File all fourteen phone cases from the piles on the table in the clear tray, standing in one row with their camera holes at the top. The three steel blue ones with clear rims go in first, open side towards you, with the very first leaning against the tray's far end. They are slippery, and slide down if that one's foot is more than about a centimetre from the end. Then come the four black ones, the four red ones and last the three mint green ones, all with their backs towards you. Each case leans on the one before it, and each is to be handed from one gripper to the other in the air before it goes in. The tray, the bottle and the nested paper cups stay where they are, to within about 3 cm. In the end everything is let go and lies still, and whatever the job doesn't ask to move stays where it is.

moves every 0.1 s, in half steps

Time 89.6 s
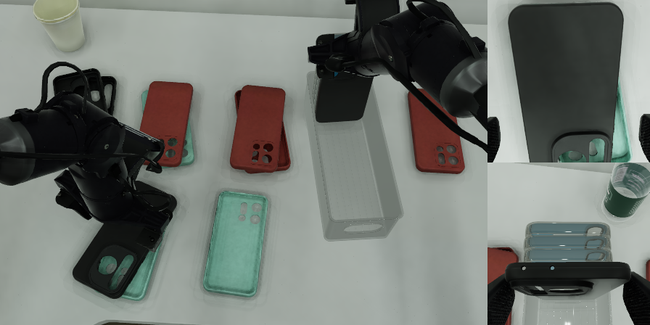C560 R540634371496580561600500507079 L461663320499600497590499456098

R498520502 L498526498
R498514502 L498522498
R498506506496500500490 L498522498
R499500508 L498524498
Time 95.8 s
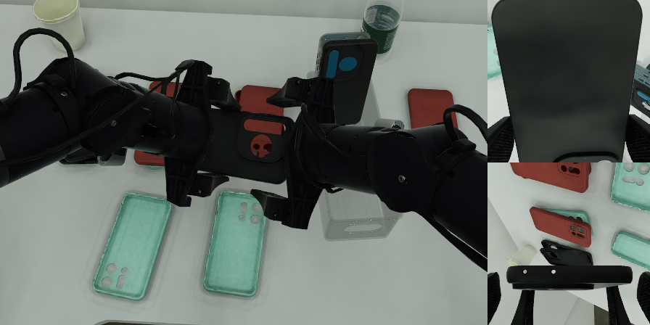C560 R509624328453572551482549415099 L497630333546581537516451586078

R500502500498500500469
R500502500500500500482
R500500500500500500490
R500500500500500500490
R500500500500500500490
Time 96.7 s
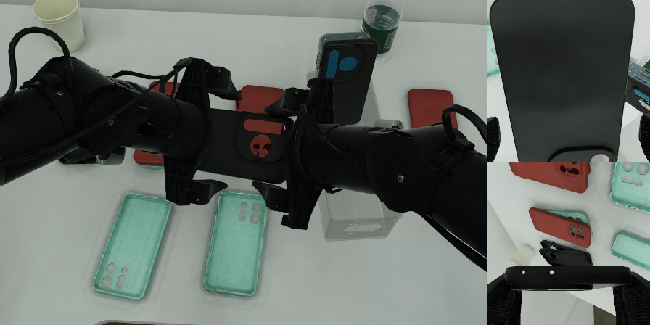C560 R509624328453572551482549414079 L497629333546580538516450585098

L459468491503506510500
L436472499504512520500
R509494507503494494490 L412500527509524535500
R517490517509488485490 L398524554512534547500
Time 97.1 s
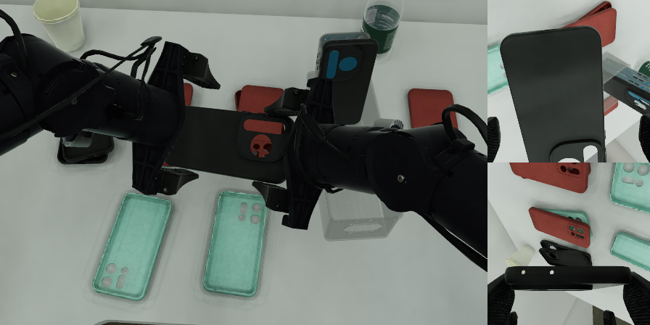C560 R509624328453572551483549415079 L490623333544582538523449583098

R531480532518474472490 L393544569510542553500
R546474546523464462490 L392556573507546556500
R557470554528456452490 L394560575502548554500
R559470553528452448490 L394558577498550552500
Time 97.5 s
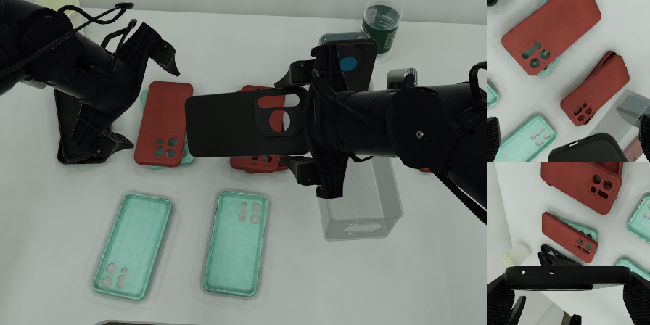C560 R515620336457574551511561421079 L471630348527590535558456568098

R560474551528450446490 L394558577494550549500
R560476549526448444490 L394558575492550547500
R558480547524448444490 L391560569487552543500
R558480545521448442490 L389560565483552540500
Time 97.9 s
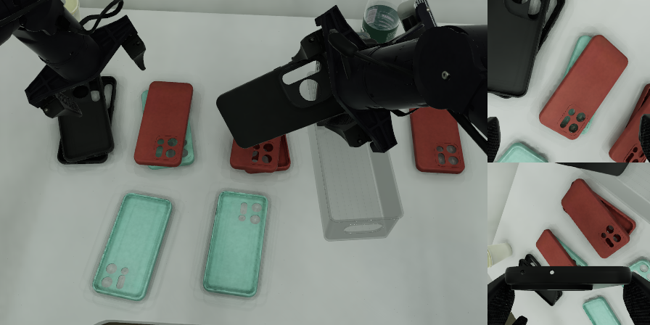C560 R524616345465578551550562439079 L454638362514595527583474550098

R556484546519448442490 L396556553483548536500
R554486546519448440490 L403554544482542530500
R552490546517448440490 L424544528484532523500
R550492544515448441490 L439536517485524517500
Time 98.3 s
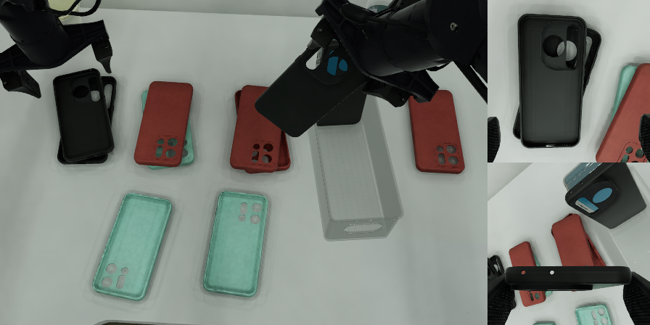C560 R532614353475582551581546465079 L439644371505598519594489532098

R546494544511450439490 L464524505489514511500
R544496547511450439490 L480516498490508505500
R538498543509454443490 L490512495492504503500
R531500540508458447490 L493510493494502502500
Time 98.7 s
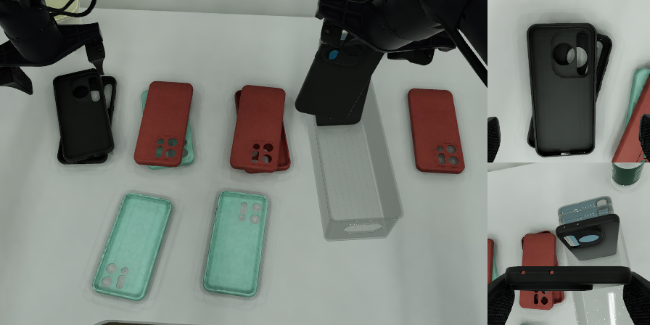C560 R537614361487585551598519493079 L437645372503598518596492528098

R525500530505468457490 L495510492494502502500
R518500523503476468490 L495510492494502502500
R509498511500486480490 L493510493494500502500
R506496505501494490490 L496508496
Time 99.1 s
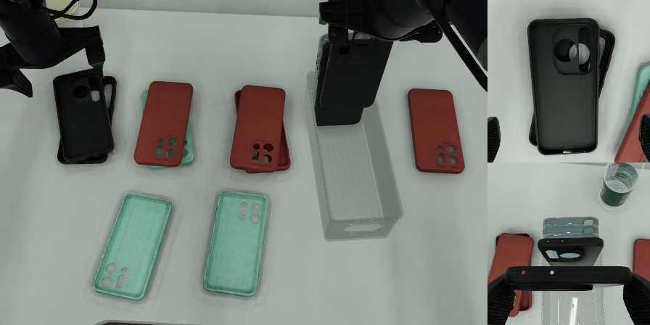C560 R540615365495586551600503505079 L437647371503599515596493527098

R504494500 L498504498
R502494498 L498500500
R500494498
R500494498
R500494498
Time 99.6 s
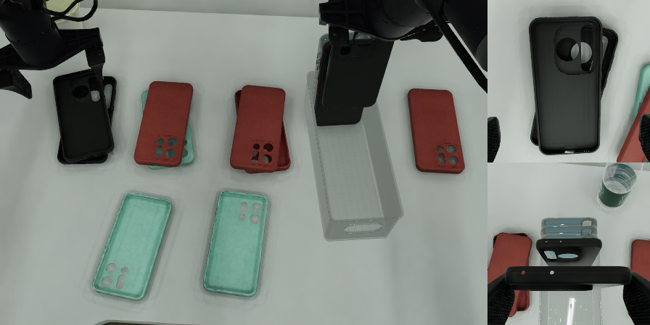C560 R541615365495586551600502506079 L436647371502599515596494527098

R502494498
R502494500
R500494500
R500496500
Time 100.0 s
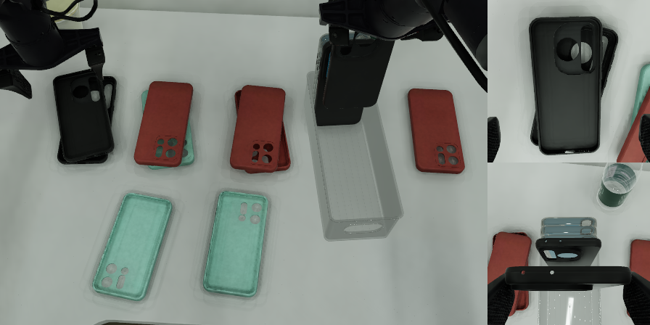C560 R541615365496586551600501506079 L436647371502599515596494527098

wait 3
R500512502 L502506500498500500500
R500526504 L502512498
R500548506500500498490 L506524496492500501500
R501566508 L507536491488500501500
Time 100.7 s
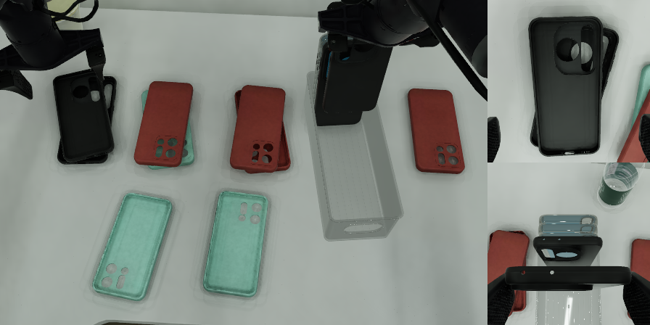C560 R541619365496586551600501507079 L436648371502599514596494527098

R501570508 L509550487486500501500
R499574510 L509558485484500501500
R497568512 L509558487486500501500
R499564512498502500490 L511556487488500501500
